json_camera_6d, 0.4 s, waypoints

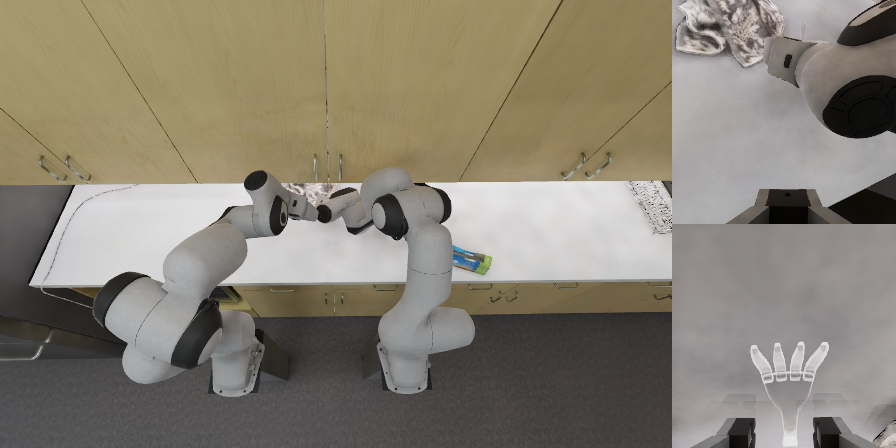R 32 -91 1424, 28 -19 94, -90 -39 18, 32. L -142 -24 1109, 26 33 90, 93 15 -33, 0. Camera 1230, 1 -48 -88
{"right": {"position": [0.032, -0.091, 1.424], "rotation": [-0.334, 0.898, 0.285, -0.901, -0.393, 0.184], "gripper": 0.032}, "left": {"position": [-0.142, -0.024, 1.109], "rotation": [0.248, -0.930, 0.272, 0.932, 0.152, -0.328], "gripper": 0.000}}

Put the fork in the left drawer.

{"right": {"position": [0.031, -0.096, 1.433], "rotation": [-0.317, 0.905, 0.285, -0.908, -0.376, 0.183], "gripper": 0.032}, "left": {"position": [-0.129, 0.018, 1.146], "rotation": [0.334, -0.830, 0.446, 0.938, 0.246, -0.245], "gripper": 0.000}}
